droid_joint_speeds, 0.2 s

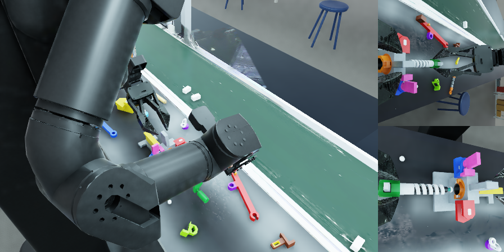R joints 39 -23 -2 -119 42 0 77, 124 -196 78, -11 45 -89, 99 6 -9, 29. L joints 3 57 -64 -116 6 0 -17, 117 -19 132, 4 -86 -50, -100 -4 -1, 33. Camera -169 -601 717, 42 62 -66, 83 -56 0

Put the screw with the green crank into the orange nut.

[0.00, 0.01, 0.02, -0.01, 0.02, 0.01, 0.00, 1.00, -0.02, -0.10, -0.02, 0.06, -0.03, 0.04, 0.00, 0.66]
